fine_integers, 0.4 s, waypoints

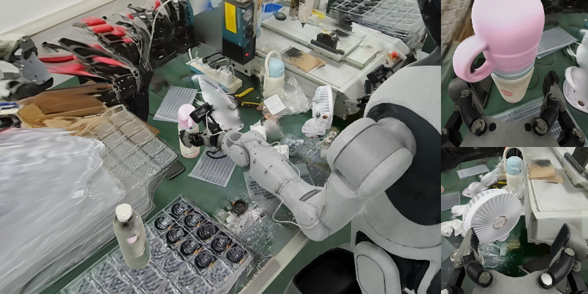R 359 -244 195, 96 15 -25, 15 -99 1, 120. L 606 260 122, 94 20 -27, 21 -98 0, 94. Camera -245 772 1075, 55 -41 -72, -60 -80 0
35898,-24431,19541,-24108,-2007,-18691,12020,60639,26030,12250,-23976,-2630,-18103,9416

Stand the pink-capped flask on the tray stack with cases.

35898,-24431,19541,-24108,-2007,-18691,12020,62898,26606,12006,-23919,-2612,-18141,5124
